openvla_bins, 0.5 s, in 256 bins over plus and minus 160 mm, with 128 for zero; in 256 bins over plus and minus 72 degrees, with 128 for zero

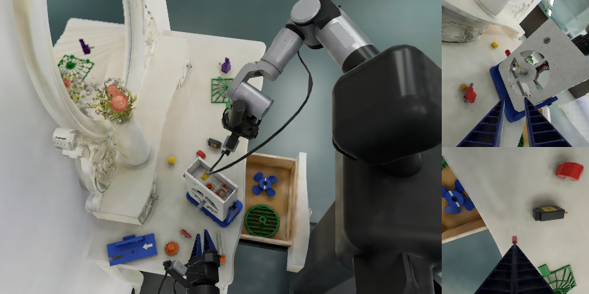R 52 -39 1248, -10 40 91, -90 -42 9, 3. L -56 255 1044, -10 -79 61, 67 -51 -55, 31. Camera 1124, 0 -49 -87

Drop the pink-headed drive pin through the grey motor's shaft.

124 127 129 109 118 155 0 128 128 128 128 128 128 78
